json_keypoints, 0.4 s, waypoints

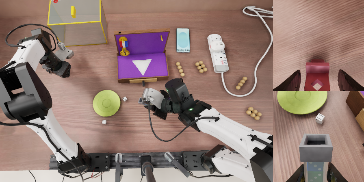R 229 -14 76, 23 66 -71, 94 -34 -1, 22. L 397 381 29, -1 1 -100, -40 -92 0, 44. Camera 63 33 785, 30 0 -95, -1 -100 -1
{"right": {"points": [200.9, -92.8, 161.7, 209.1, -6.4, 76.3, 248.5, -20.8, 75.8]}, "left": {"points": [398.2, 380.0, 148.8, 384.2, 351.1, 28.7, 409.7, 410.3, 28.8]}}

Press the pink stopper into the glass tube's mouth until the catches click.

{"right": {"points": [200.4, -92.2, 162.1, 214.2, -8.0, 76.4, 243.5, -19.0, 76.0]}, "left": {"points": [397.6, 381.2, 155.4, 385.5, 352.4, 34.9, 411.2, 412.9, 35.9]}}
